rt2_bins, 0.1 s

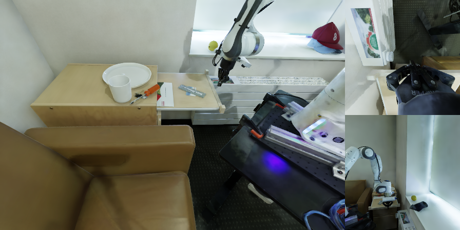R 453 -116 2, 2 4 -100, -77 64 1, 0. Camera 109 634 511, 48 -50 -72, -68 -73 5

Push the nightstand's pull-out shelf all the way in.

0 128 128 128 128 128 128 255
